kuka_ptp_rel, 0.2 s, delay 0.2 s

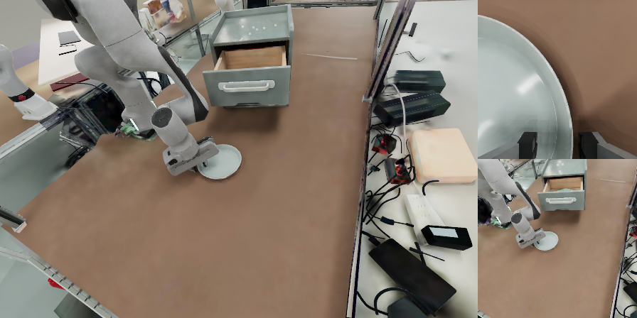R joints -30 29 10 -142 30 171 36, 420 -163 22, 9 14 -99, -66 -73 -16, 32. Camera 855 -542 645, -36 56 -75, 90 41 -12

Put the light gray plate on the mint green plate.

PTP_REL {A1 0.28, A2 0.65, A3 -0.26, A4 0.27, A5 -0.30, A6 0.35, A7 0.27}
GRIP(32.0)
